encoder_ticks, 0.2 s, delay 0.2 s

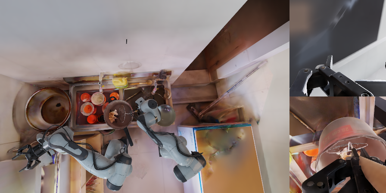R joints 24 -26 6 -141 23 121 -59, 344 8 320, -5 32 -95, -97 22 13, 11. L joints 66 -36 -7 -139 112 113 -110, 78 767 674, -52 81 29, -83 -56 7, 87. Camera 267 -11 1568, 16 -5 -99, -11 -99 3
2324,1754,2111,447,2315,3419,1374,11,2802,1643,1969,466,3317,3333,795,87

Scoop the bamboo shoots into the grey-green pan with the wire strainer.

2332,1673,2045,361,2393,3442,1273,0,2802,1643,1969,466,3317,3333,795,88
